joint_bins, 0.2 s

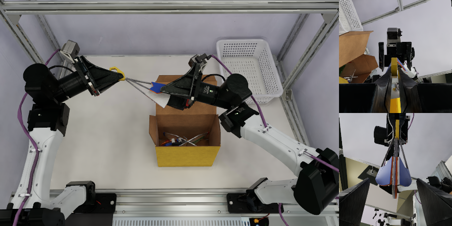R joints 36 75 55 35 -43 86, 219 23 413, 18 96 21, 29 15 -95, 83. L joints 2 59 62 5 59 -78, 265 149 437, 54 -84 5, -28 -12 95, 8. Camera -167 1 954, 51 1 -86, 0 -100 -1

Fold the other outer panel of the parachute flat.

128 128 128 128 128 128 255 128 128 128 128 128 128 0
